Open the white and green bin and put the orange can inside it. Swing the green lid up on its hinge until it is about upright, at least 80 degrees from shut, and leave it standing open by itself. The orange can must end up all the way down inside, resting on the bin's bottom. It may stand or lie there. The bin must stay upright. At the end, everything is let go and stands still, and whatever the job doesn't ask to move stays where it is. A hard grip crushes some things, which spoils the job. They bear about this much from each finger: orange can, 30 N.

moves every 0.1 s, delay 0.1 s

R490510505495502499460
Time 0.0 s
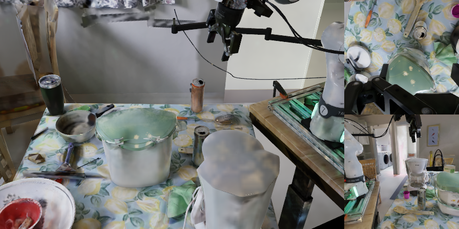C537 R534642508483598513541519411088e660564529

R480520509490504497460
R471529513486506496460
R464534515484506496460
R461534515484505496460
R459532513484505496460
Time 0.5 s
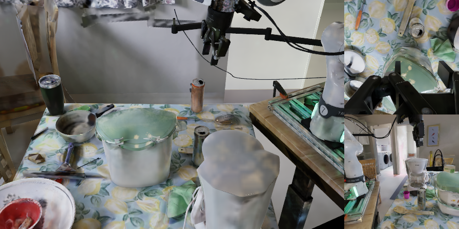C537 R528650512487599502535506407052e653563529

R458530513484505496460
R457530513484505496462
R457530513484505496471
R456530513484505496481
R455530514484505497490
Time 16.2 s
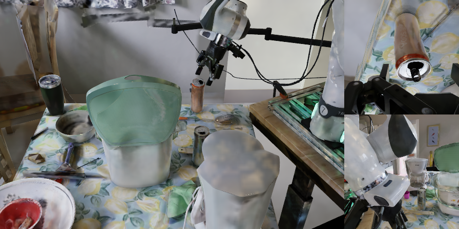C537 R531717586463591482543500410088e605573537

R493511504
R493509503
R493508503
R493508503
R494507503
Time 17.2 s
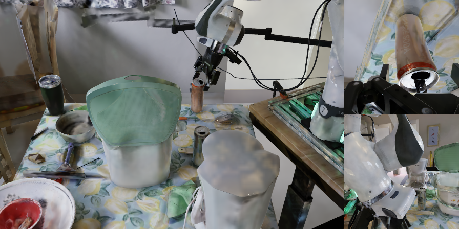C537 R528724585463591482543500410088e598577537

R498499503
R499499502
hold
hold
hold
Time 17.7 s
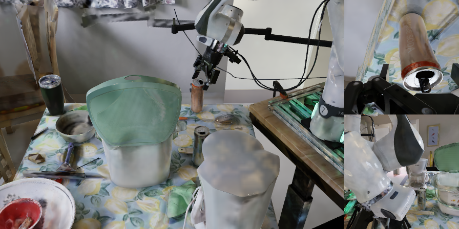C537 R527723587462591482543500410088e599578538

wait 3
R500500499499500500467
R500500499499500500467
R500500499499500500470
R500500500500500500479
R500500500500500500488
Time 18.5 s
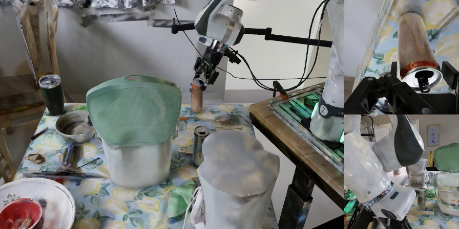C537 R527723586462591482543500410061e598578538

hold
hold
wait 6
R501476500500495500500
R501452500500491500500
R501429499500487500500
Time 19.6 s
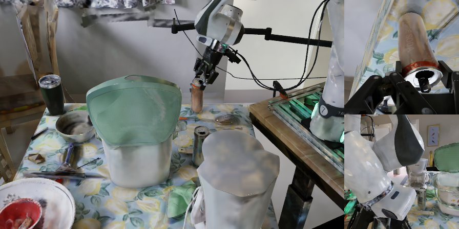C537 R527722587463591481545500411055e600577538

R500412496499487501500
R502429493499491502500
R503430489499491502500
R504432485499489500500
R501427479499486499500
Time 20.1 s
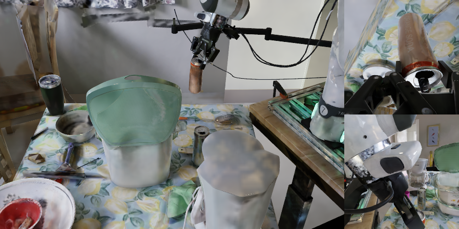C537 R526698588465591476559501419055e615569536

R496420475499484499500
R488420468500482500500
R484424463500481499500
R488449471501487499500
R494472482501493498500
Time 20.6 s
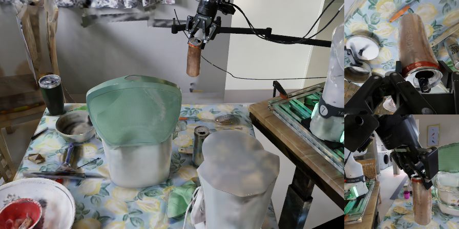C537 R522671579471590467576501435055e627564534

R500491492501498498500
R504499497
R504500498
R504500498
R503499498
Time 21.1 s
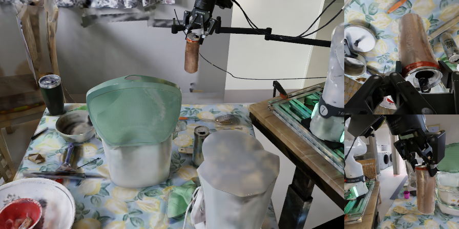C537 R520667576473590466579501438055e629564533

R502499498
R501498497
R501498498
R501498499
R501498499
